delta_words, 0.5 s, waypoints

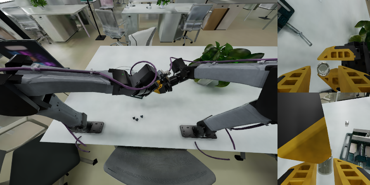R 94 391 285, -90 38 -22, -16 19 97, 20. L 73 369 282, 51 67 54, 68 -70 23, 37. Camera 554, -1 83 55, 100 2 0

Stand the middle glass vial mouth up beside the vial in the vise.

R right 0 tipaway 0 close 4 L right 1 down 5 away 2 tipaway 0 close 15
